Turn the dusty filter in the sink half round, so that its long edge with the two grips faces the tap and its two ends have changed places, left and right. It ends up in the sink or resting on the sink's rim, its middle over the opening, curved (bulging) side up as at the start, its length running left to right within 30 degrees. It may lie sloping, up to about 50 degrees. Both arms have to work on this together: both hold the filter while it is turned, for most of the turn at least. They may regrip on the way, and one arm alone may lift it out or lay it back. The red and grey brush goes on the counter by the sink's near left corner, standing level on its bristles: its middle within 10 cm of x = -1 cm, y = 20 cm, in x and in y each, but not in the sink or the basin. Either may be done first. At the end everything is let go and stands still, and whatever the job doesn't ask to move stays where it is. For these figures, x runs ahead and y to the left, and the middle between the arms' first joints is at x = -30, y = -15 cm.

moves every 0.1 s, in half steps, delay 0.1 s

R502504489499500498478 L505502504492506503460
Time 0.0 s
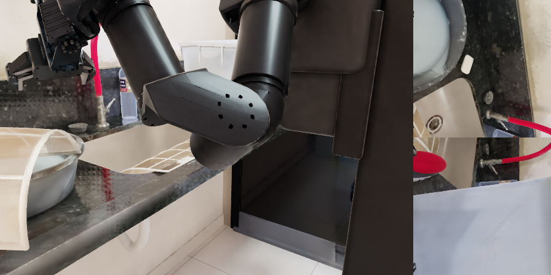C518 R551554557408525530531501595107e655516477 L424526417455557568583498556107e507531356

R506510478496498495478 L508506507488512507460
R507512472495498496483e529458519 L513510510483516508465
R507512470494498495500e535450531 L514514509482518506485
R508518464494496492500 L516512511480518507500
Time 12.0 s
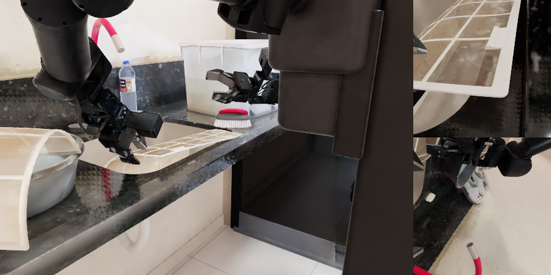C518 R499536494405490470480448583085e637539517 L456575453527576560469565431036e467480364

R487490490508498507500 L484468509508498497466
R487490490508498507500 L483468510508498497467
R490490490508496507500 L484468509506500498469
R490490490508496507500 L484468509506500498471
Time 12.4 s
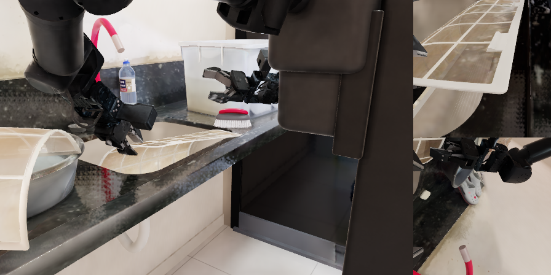C518 R497535491406487468481443580085e634541517 L455569454528573563471569433030e467479364

R492492493506498505500 L486474508506498498472
R491492492506498505500 L488474511506498495474
R490492490508498507500 L490472513510498493474
R489492488508498507500 L488468514512498493476
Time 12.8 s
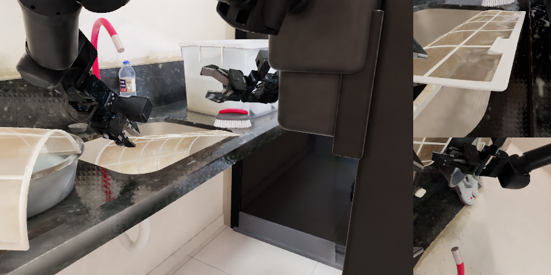C518 R495534490407486466482438576085e631543518 L453564456531568566474573437024e467479364

R489492488508500507500 L490468513512498493478
R489490488508500507500 L491468514512498493480
R490490490506498505500 L489470516510498493481
R490490490509498506500 L491470514513498490483
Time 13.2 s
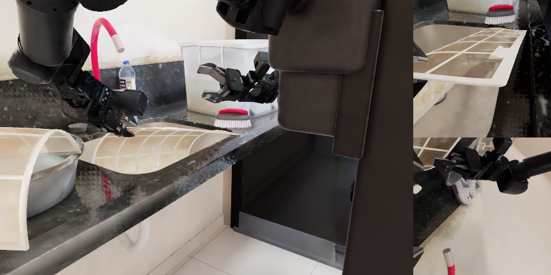C518 R493532488408484465484433573085e628544518 L452559458534561571479579442017e466478365

R489490488509498506500 L494468515514498489484
R488490487509498506500 L497472512516498488486
R488492487509498506500 L498474514516498488488
R488492487509500506500 L494478515513496490490
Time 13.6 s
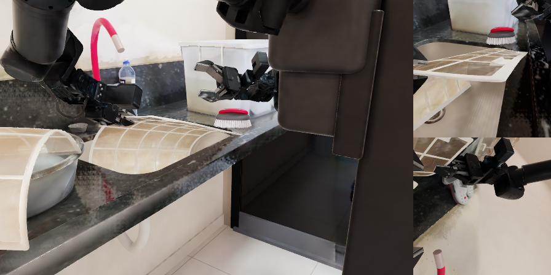C518 R491531485409483463485428568085e625546518 L451553461537551577485586450011e465478367

R486492485509500506500 L489476518513494490492
R486490485509500506500 L486476518514494492493
R486492485510500507500 L486476518514492492495
R489494488508500504500 L488482514511494494500
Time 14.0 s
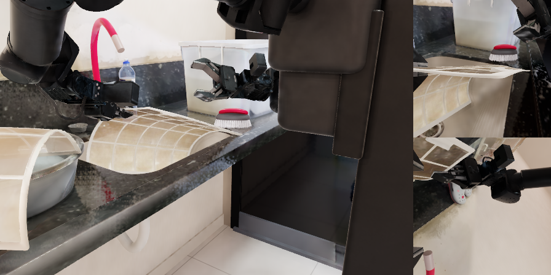C518 R488530482409483462488423562085e622548517 L450549464537542583493590458005e464478368

R489494488508500504500 L484482515509492498500
R488494487511500504500 L479480518509490498500
R486494485511502504500 L478476521509490498497
R486494485510502503500 L478476521509490498497
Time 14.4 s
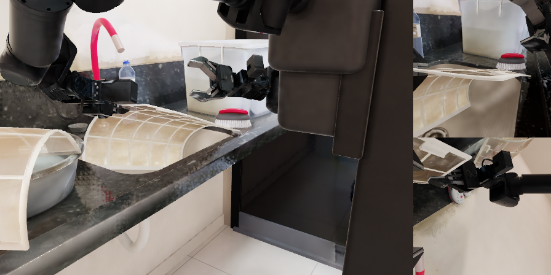C518 R486529480410483461491417556085e619549516 L446546467533537587496593462005e464478368

R487494482508500504500 L475476521510490500497
R486494485509502506500 L477476519508490501497
R488496487508502504500 L479478518507490500497
R483496488510502503500 L483476518507490500497
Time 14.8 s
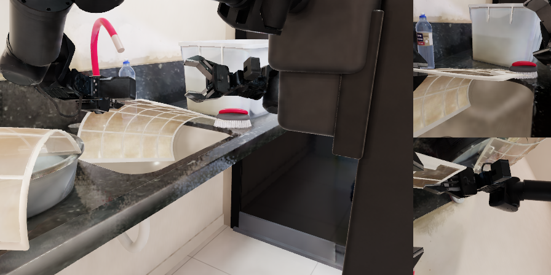C518 R483528477410483461494414550085e616551515 L442543470527534590498594466005e464478368

R479498488511504502500 L483472520507490500497
R478498487511506502500 L484468522506490498497
R479500485512506503500 L484466522507490500497
R479500485512504503500 L484466519507490500497
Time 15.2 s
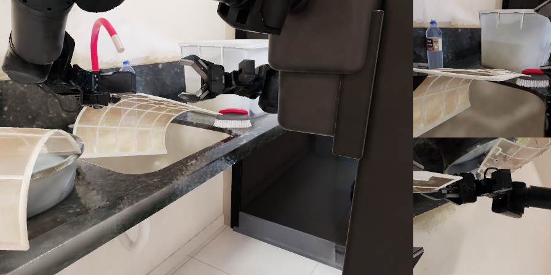C518 R479529475408486463497410543085e612552513 L440540473522532592501594467005e464478368

R482500489508502501500 L488472517506492501497
R478496491508504501500 L492472516506494501497
R475496493511506502500 L496468518504496499497
R472494493510508503500e469506505 L496466518503496500497
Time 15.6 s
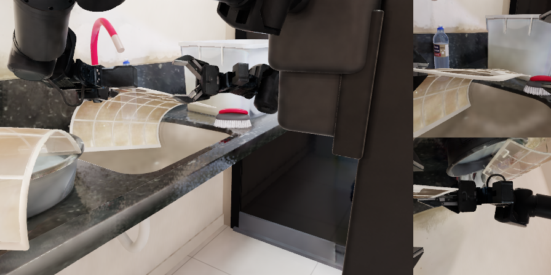C518 R474529472407488465499406535085e607553511 L438536476517531594502595469005e465478367

R472496493508506501500e470504510 L496466518504496502497
R476494488508504501500 L498468517506496501497
R480494493508504501500 L496472515504496502497
R482496493506504501500 L497474512
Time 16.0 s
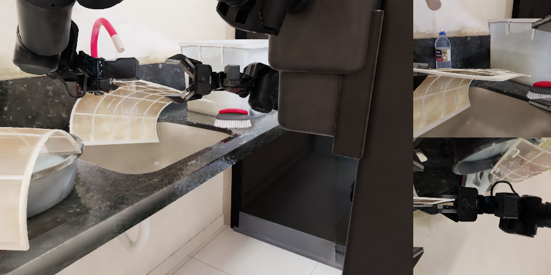C518 R470528471406489468501404529085e602554511 L438533479515531594502595469005e465477366

R479492495505504504500e472502513 L502472513507500502497
R476484495505504504500e468500517 L509470516508502501497
R476480495506504505500 L512470516508504504497
R476480495504504505500 L512470516508504504497
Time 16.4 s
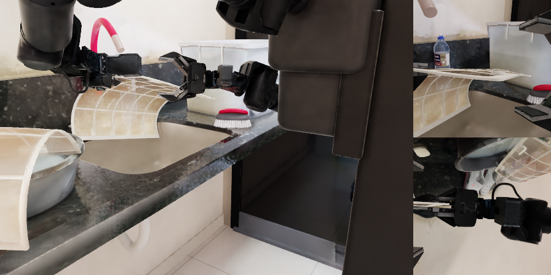C518 R466527471405489471503403526085e597554512 L439530481516529594500595470005e466477366

R476480495504504505500 L512468516508504504497
R479482495504504502500e465498516 L512472516507504502497
R488490497e475496521 L506478511507502502497
R496494495 L500484507
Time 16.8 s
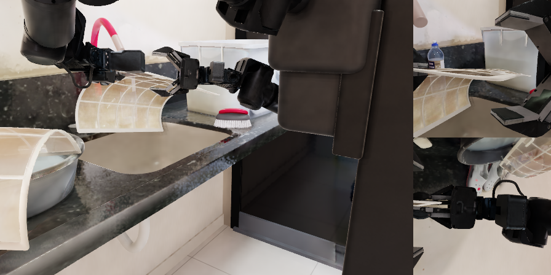C518 R461523470404487474506403523085e592555512 L442527483518527595497596473005e465476366

L498488504
L498488504
L498488504
L498488504
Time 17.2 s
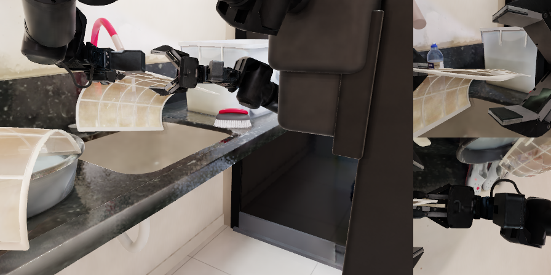C518 R461523470404487473506403523085e591554513 L442526483518526595496596474005e465476366

L500492503
L500494500
hold
hold
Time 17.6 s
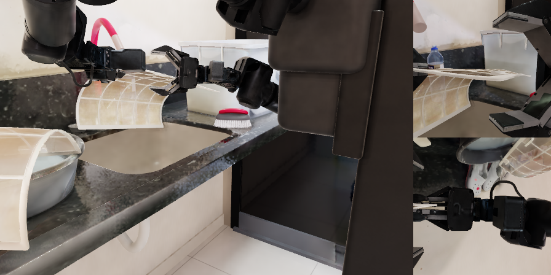C518 R461523470404488473506403523085e591554513 L442525484518526595496597475005e465476366

hold
hold
R492500496498500504460
R484498489498502507460 L502500499
R487498490499502506460
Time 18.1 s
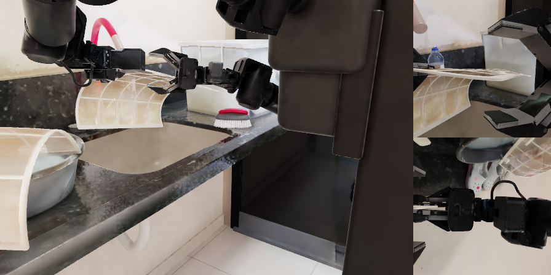C518 R460523469405485474508403524055e590554513 L442525484517525595497597475005e466476366

R495496494500500503460e490498507
R498498501500500500462e494498512
R500498500500500500475
R502496499498500501491
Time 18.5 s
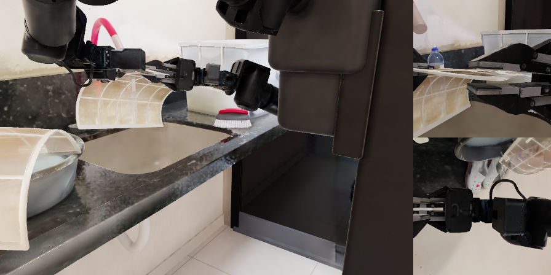C518 R459523469405485474509403524004e589554513 L442525483517525595497597475005e466476365

hold
R510500493500494500500 L507502490500494500497
R516504485502490499500 L512506479502488499497
R520506483503488500500 L514506475502486499497
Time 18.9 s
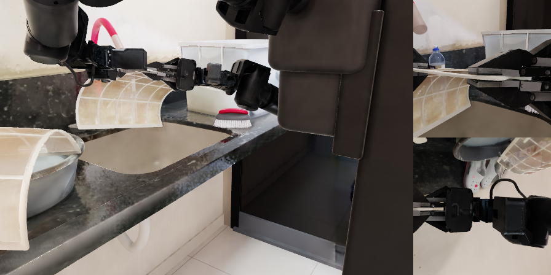C518 R460523468405485472508403524004e589554514 L442525482515525596497597475005e467477363

R513504488503490500500e498492534 L510506483502490499497
R514504489503490500500e497492540 L511504484502490499497
R519504486503488500500 L513506480502488499497
R521506482503488500500 L517506475502488499497
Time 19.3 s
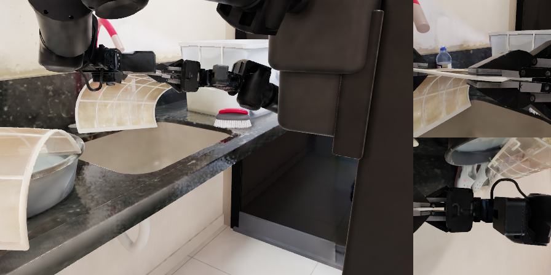C518 R463524465407485465506403524003e590553519 L445526478507524597500597476005e474481356

R521506482503488500500 L517506475502488499497
R522506483503486500500 L517506475503486500497
R518506487503488500500 L513506480503488500497
R519506489503490500500 L514506482503490498497
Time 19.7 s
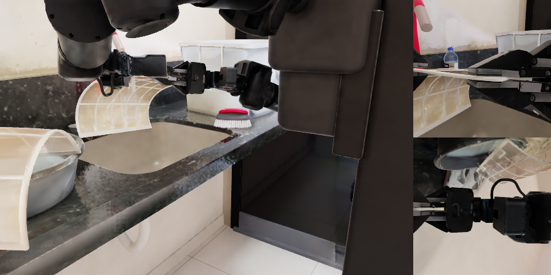C518 R468526462411486456504403523003e592552524 L448527473497522598502598478005e483487348

R520506487504490502500 L517508480503490500497
R524510485506488501500 L521510477503488500497
R524510485506488501500 L521510477503488500497
R524510485504488502500 L521510477503488500497
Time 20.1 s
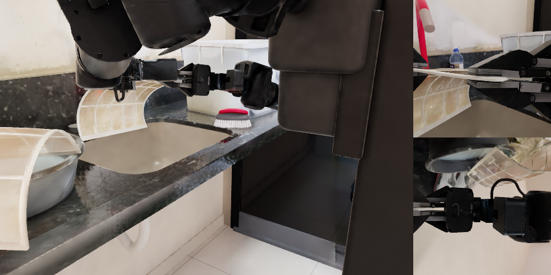C518 R472527459415486450504402520004e593551528 L451528469490520598502598481005e491491343

R524510485504488502500 L519510479504488499497
R525510487504488502500 L520510480504490499497
R525510487507488502500 L523510481506490501497
R525510487507488502500 L523508481506488501497
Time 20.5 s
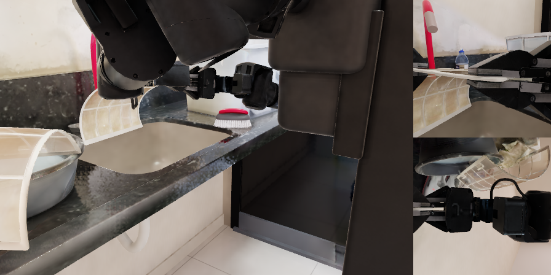C518 R476529457419486443504402518003e594549531 L455529465484517597502599483005e499495339

R526510488505488504500 L522508479506488501497
R526510488505486504500 L525508479504490502497
R522508489506488501500 L520508483504490502497
R521508492507490502500 L520506483506488501497
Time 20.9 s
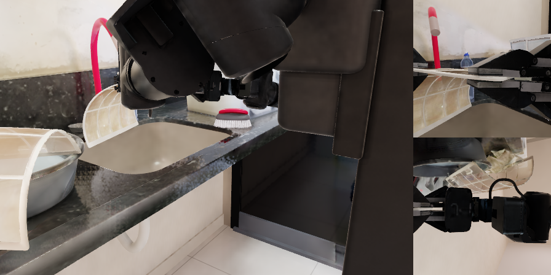C518 R481530455425487435504401515003e595547535 L459530461475512596501599488005e510497336

R524506492507490502500 L524506482507488500497
R527508493507490502500 L526506481507488500497
R527506493507490502500 L524506482507488500497
R525506494508488501500 L524506482507486500497
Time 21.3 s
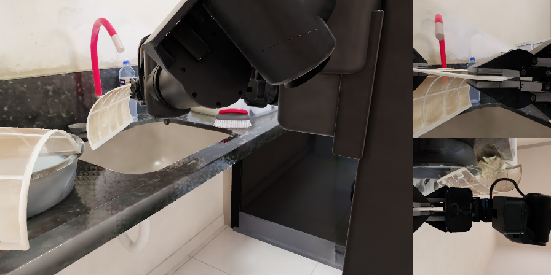C518 R486532453430489430505401510003e596545538 L464531458467507594500600493005e519499335

R515504496506492501500 L516506488504492499497
R516504501506494501500 L516506488504488499497
R520506503507494502500 L520506487506480501497
R525506504508494501500 L525508484509476498497
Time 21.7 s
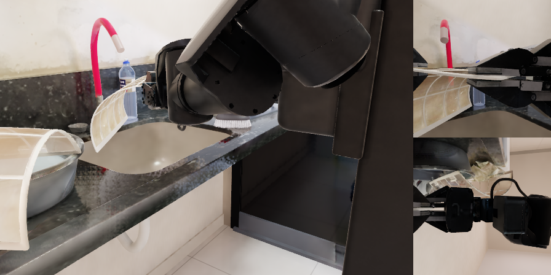C518 R490532453434491426506400507004e597544541 L467531455458503591498600496005e528500334

R515504504506496501500 L517506490506486498497
R510502510504500499500 L513506490506480498497e557524513
R508502517506504501500 L513504488507470500497e579538523
R502502526506512501500 L508506491512464496497
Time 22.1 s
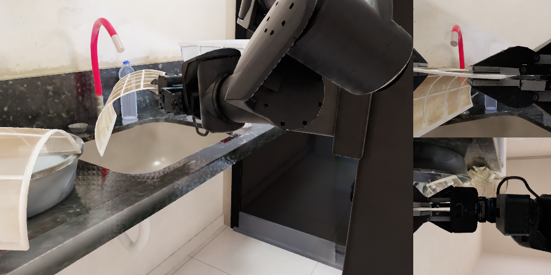C518 R493533454434494425506400502004e599542543 L470532453444498583498600501005e539504337

R494502529504520499500 L503506498510464497497
R494500519502514499500 L501504502508478497497
R492500516500512500500 L500502503506482495497
R485500521501516502500 L494502502504480499497
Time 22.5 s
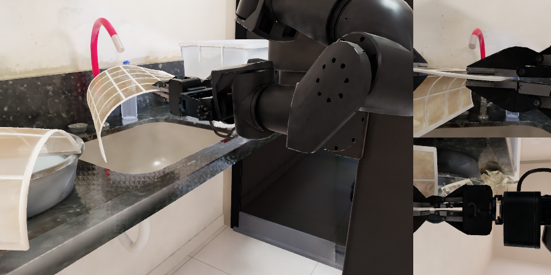C518 R492534458427496431506400500004e603542543 L471532452431495572498600505005e552513343

R485500524501518502500 L492504503506476498497
R489500516500512500500 L495504504504484499497
R490500513500510500500 L497502502503488498497
R487500512500510500500 L494502502502488499497
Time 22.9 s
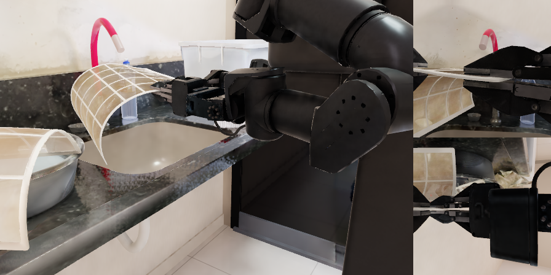C518 R489534462421496439507400498004e605543541 L469532453422493562497600507005e560520351

R486500515498512501500 L494502502502486499497
R486500515498512501500 L495502504503488500497
R488500514500510500500 L495504504503488500497
R488500511500508500500 L495504504502490499497
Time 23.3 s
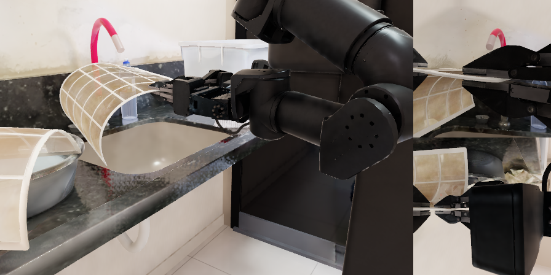C518 R486534464417496445507400498003e606544539 L468532453417492555496600508005e563524356

R493500508e505508486 L497502502502494499497e484514502
R495500506500506500500e505508486 L498502501502494499497e478514497
R492500509499506498500 L497502502500494500497
R490500507499506498500 L497502502500494500497
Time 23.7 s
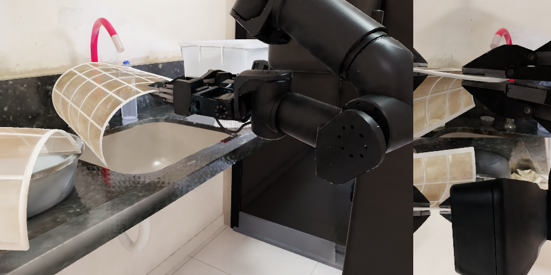C518 R485534466415496448507400497003e606545537 L467532453414492551496600509005e563527359

R490500507500506500500 L497502502500494500497
R492500509 L497502502502494499497e488516507
R492502509498506501500 L497504502500494497497e481516504
R492500509498506501500 L497502502500494500497
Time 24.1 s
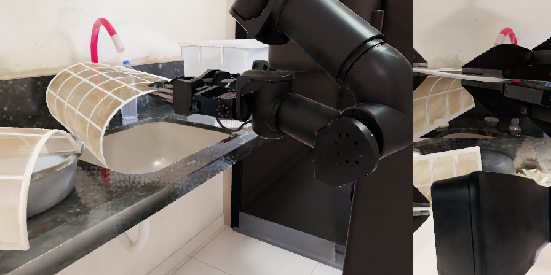C518 R483533467413495451507400497004e606546536 L466532454412493547496600509005e563529361

R490500507500506500500 L497502502500494500497
R490500507500506500500 L497504502502494499497
R492500509499506498500 L497502502502494499497e483518508
R492500509499506498500 L497504502500494500497e476520505
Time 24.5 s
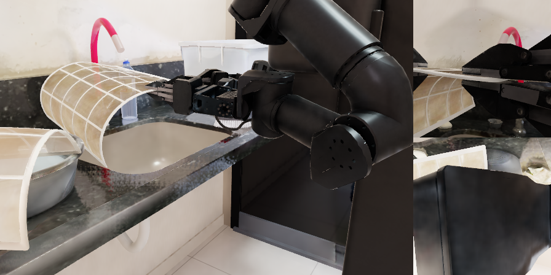C518 R482534468411496454506400497003e606546535 L466533454410493543496599509005e562532363

R493500508 L498500504500496500497
R496500505
hold
hold
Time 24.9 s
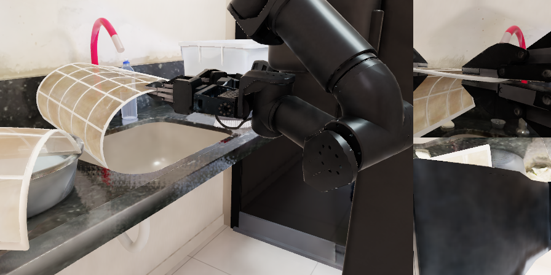C518 R481533469411496455506400497003e605547534 L465533454409492541496599509005e560533363

hold
R497496500502498499496 L500500497500508500508
R496492498502496496500 L502496496502516499500
R495484496505492496500 L507490492502526499500
R496478495506488495497 L508486491504532499500
